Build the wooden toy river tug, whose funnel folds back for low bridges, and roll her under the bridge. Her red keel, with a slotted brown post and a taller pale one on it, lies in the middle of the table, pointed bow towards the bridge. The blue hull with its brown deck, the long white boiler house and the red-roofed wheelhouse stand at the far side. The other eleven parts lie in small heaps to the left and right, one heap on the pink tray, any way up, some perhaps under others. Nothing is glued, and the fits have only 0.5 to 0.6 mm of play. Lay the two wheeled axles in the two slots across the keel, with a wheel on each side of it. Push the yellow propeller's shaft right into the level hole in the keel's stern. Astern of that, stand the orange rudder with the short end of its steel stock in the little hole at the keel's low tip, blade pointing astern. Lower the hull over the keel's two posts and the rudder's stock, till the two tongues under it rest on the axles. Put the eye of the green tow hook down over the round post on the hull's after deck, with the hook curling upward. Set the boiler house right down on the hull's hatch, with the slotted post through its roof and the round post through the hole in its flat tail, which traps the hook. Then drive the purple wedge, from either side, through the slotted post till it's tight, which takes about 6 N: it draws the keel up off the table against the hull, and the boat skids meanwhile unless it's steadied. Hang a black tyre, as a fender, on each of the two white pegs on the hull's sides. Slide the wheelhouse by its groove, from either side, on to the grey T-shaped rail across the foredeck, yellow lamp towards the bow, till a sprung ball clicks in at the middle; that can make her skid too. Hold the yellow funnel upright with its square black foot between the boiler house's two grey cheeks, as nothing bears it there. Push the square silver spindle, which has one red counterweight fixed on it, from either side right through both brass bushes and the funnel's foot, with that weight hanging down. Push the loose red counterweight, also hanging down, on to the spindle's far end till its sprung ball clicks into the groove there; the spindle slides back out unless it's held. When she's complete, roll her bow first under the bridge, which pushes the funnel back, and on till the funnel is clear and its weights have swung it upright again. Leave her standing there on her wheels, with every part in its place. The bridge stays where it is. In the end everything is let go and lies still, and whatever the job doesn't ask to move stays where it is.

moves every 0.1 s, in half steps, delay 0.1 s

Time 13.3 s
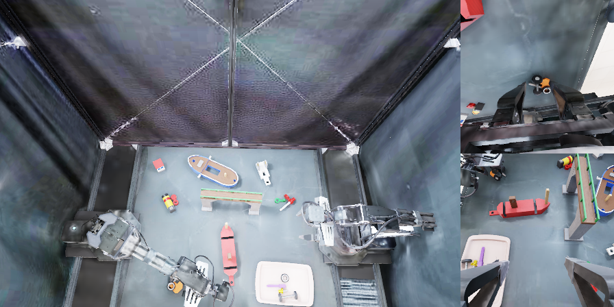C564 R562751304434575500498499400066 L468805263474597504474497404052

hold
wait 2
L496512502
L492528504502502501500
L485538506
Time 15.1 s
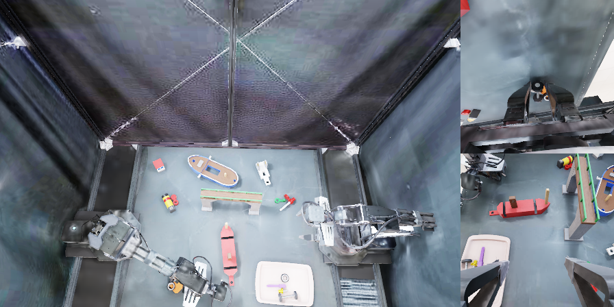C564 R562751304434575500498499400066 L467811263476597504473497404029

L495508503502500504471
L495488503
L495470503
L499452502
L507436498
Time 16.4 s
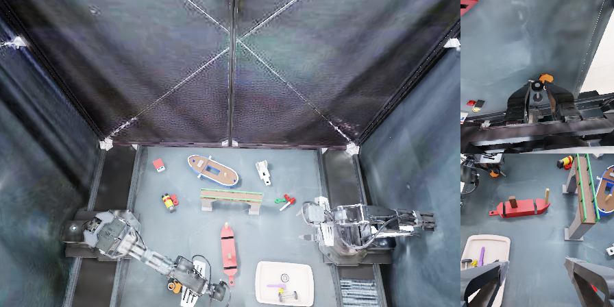C564 R562751304434575500498499400066 L465804264473596505472497404029

L503496500
hold
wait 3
L521474522501494493490
L540446545500488487490
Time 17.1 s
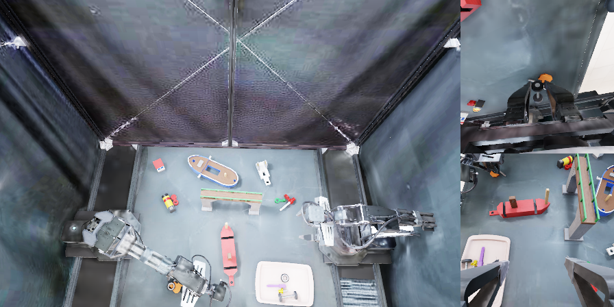C564 R562751304434575500498499400066 L466802263474596504472497404029

L553442561500484484490
L557452567501480486490
L557464564504482488490
L539476541503488493490
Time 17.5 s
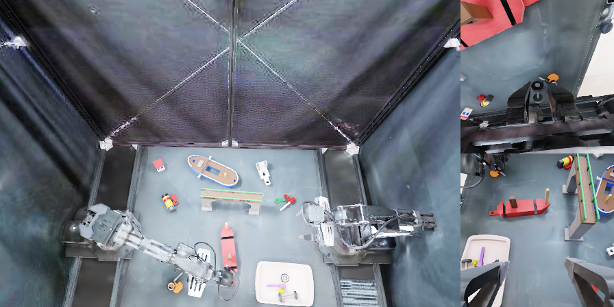C564 R562751304434575500498499400066 L474793273482598502481499402029

L540486543504488495490
L549492550504486495490
L559496561505482497490
L542506550506486499490
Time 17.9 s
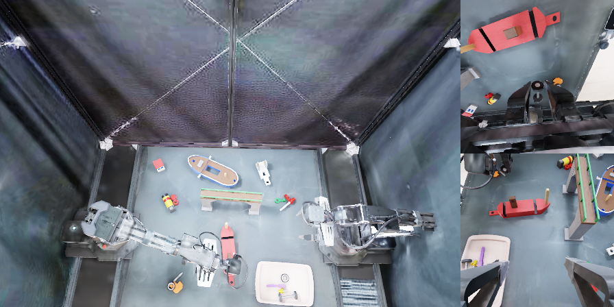C564 R562751304434575500498499400066 L482789280486599502489501401029

L542516547504488501490
L551522549504488501490
L560526556507486501490
L545522549506488502490
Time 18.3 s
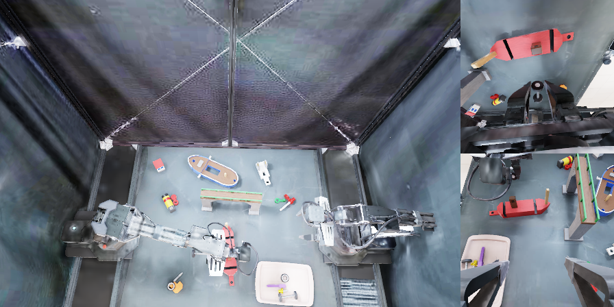C564 R562751304434575500498499400066 L489789286488599503495503400029

L545526546504490501490
L552534544504490501490
L556536548504488501490
L543532542504490501490
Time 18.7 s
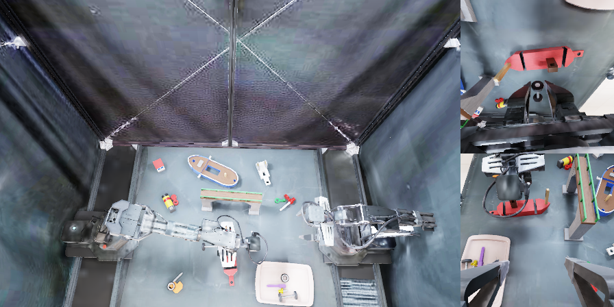C564 R562751304434575500498499400066 L498791294488599505502505400029

L535528536504492501490
L533528529504494501490
L530526524504494501490
L524524522
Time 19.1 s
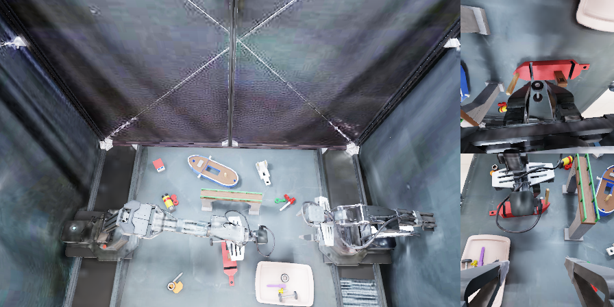C564 R562751304434575500498499400066 L506795300489599506507507400029

L519520521
L516520518
L515518517502496501490
L512518517
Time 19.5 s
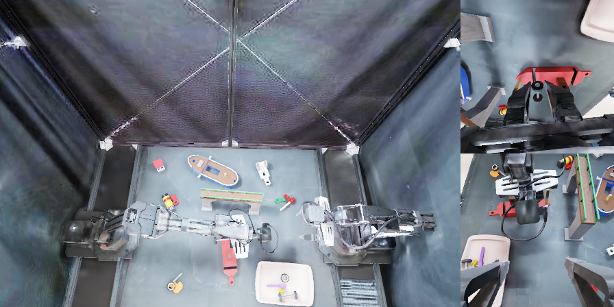C564 R562751304434575500498499400066 L509797302489599506509507401029

L513518516
L510518516502496501490
L507514513
L504512511
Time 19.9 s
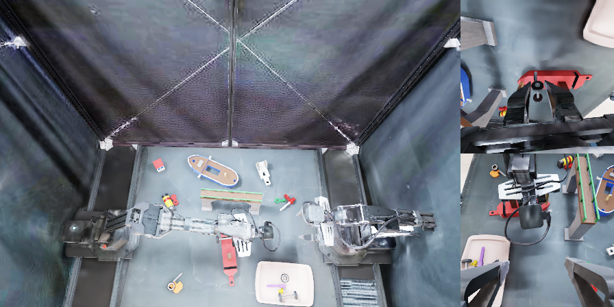C564 R562751304434575500498499400066 L511798304489599506510507401029

L502510510
L501510508
L499510507
L499510507
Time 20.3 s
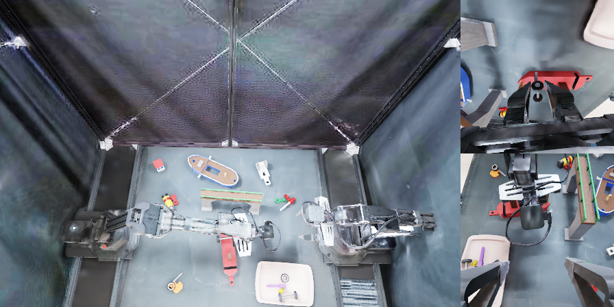C564 R562751304434575500498499400066 L512799304489599506510508401029

L499508507
L501506506
hold
hold
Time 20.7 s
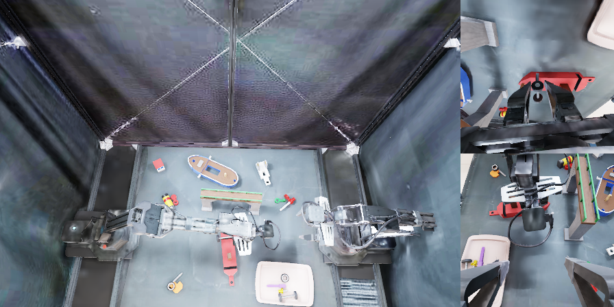C564 R562751304434575500498499400066 L512800305489599507511508401029

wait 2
L496500502501500498490
L492498504503498497490
L493498502
L494492501
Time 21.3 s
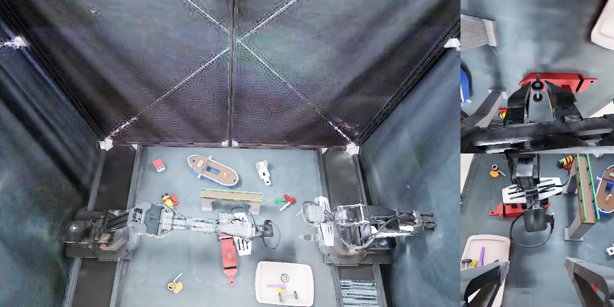C564 R562751304434575500498499400066 L511801306488599508512509401029

L498490499
L498494499
L498498499
L498502499
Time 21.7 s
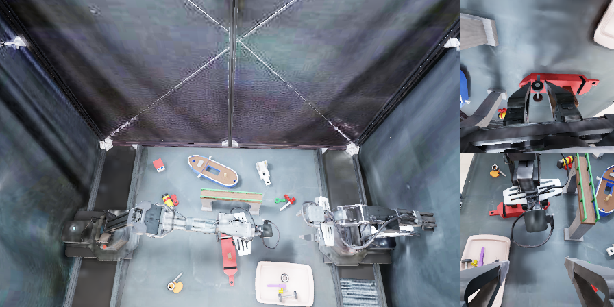C564 R562751304434575500498499400066 L511803306489599508512509401029

L501498498
L501498498
L506498499
L507498498
L508500499500502500490
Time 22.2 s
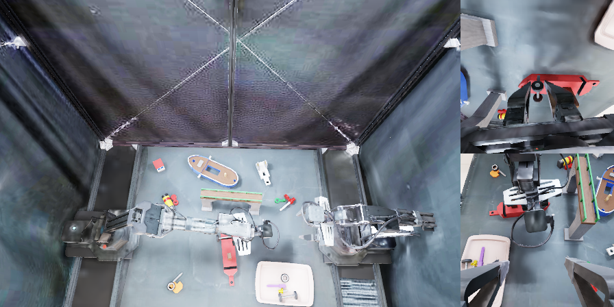C564 R562751304434575500498499400066 L511803306489599508512509401029

L508502499499502504490
L506502499498504506490
L506502499498504506490
L506504499499504507490
